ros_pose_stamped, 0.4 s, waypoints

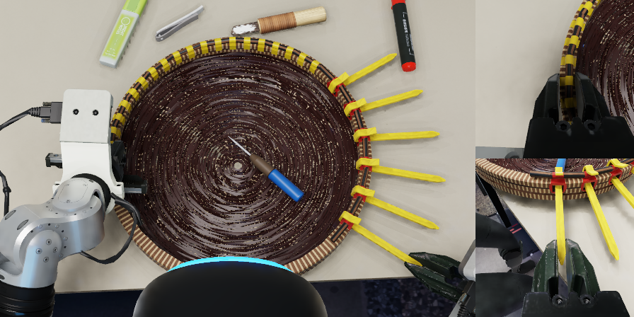R 189 -196 39, 49 77 -40, 84 -54 -1, 7. L 328 161 46, 74 -3 -68, -3 -100 1, 14. Camera -2 0 864, 36 1 -93, 1 -100 -1
right_pose: {position: {x: 0.1892, y: -0.1959, z: 0.0387}, orientation: {x: -0.736, y: -0.397, z: -0.479, w: 0.268}}
right_gripper: {position: 0.0071}
left_pose: {position: {x: 0.3282, y: 0.1606, z: 0.0462}, orientation: {x: 0.915, y: -0.012, z: 0.403, w: 0.009}}
left_gripper: {position: 0.0143}

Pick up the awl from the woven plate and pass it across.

right_pose: {position: {x: 0.1896, y: -0.1968, z: 0.0391}, orientation: {x: -0.734, y: -0.399, z: -0.480, w: 0.269}}
right_gripper: {position: 0.0255}
left_pose: {position: {x: 0.3283, y: 0.1610, z: 0.0463}, orientation: {x: 0.915, y: -0.012, z: 0.403, w: 0.009}}
left_gripper: {position: 0.0000}
